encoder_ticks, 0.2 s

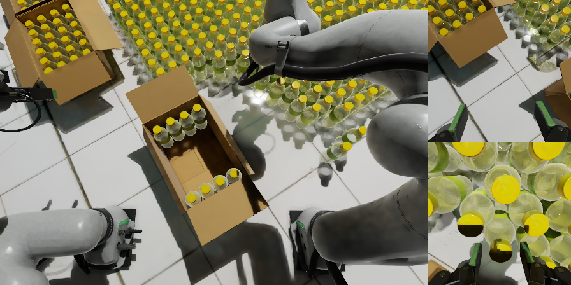R joints 0 18 19 -113 -8 129 36, 570 -205 170, -2 -1 -100, -19 -98 2, 55. L joints 5 -63 7 -161 2 127 10, 349 446 403, 48 1 -88, 1 -100 0, 91. Camera 59 -45 929, 28 4 -96, 1 -100 -4
2044,2257,2266,760,1959,3516,2456,55,2101,1332,2125,219,2076,3490,2160,91

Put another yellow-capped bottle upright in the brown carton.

2044,2255,2265,739,1957,3550,2458,52,2101,1332,2125,219,2076,3490,2160,91
